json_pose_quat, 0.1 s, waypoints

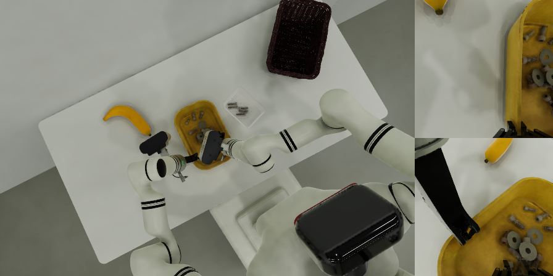R 337 63 44, 36 20 -91, 66 -74 9, 21. L 318 159 49, -7 -29 -96, -8 -95 29, 9. Camera 273 122 1007, 9 -5 -99, -53 -85 0
{"right": {"position": [0.337, 0.063, 0.044], "rotation": [0.030, -0.910, -0.357, -0.209], "gripper": 0.021}, "left": {"position": [0.318, 0.159, 0.049], "rotation": [0.147, 0.988, -0.045, -0.031], "gripper": 0.009}}

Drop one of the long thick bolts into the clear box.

{"right": {"position": [0.334, 0.066, 0.036], "rotation": [0.029, -0.909, -0.361, -0.207], "gripper": 0.020}, "left": {"position": [0.317, 0.159, 0.049], "rotation": [0.151, 0.987, -0.042, -0.029], "gripper": 0.004}}
